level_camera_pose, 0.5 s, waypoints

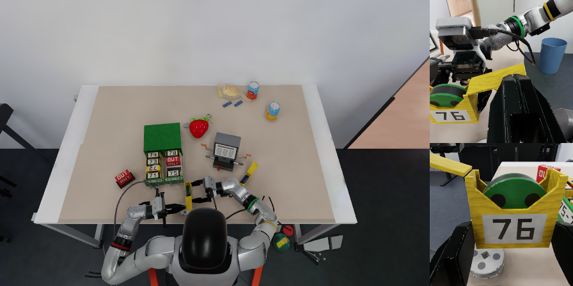R -76 1007 356, -98 12 -14, -14 2 99, 62. L -99 939 276, 98 7 17, 17 1 -99, 0. Camera 1107, 2 86 51, 100 -2 0
R481752339402512486486502599062 L475735319598507517517501401000

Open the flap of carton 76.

R481752339402512486486502599058 L473734319598507517517500401000
